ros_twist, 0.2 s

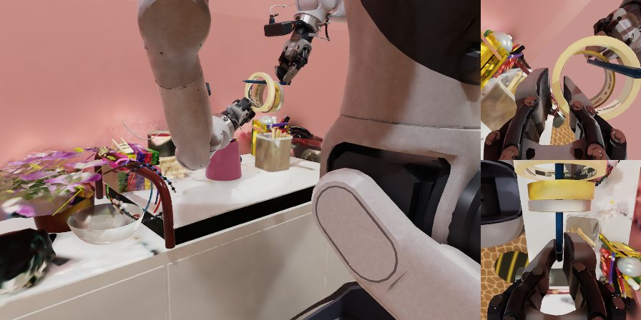R 402 -81 258, 0 46 -89, 100 2 1, 7. L 431 15 197, 37 -88 30, -67 -3 74, 13. Camera -312 627 279, 76 -60 -24, -61 -79 1

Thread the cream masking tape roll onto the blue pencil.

right_twist: {linear: {x: 0.000, y: 0.000, z: 0.000}, angular: {x: 0.00, y: 0.00, z: 0.00}}
right_gripper: {position: 0.000}
left_twist: {linear: {x: -0.001, y: -0.028, z: -0.004}, angular: {x: 0.00, y: 0.00, z: 0.00}}
left_gripper: {position: 0.000}
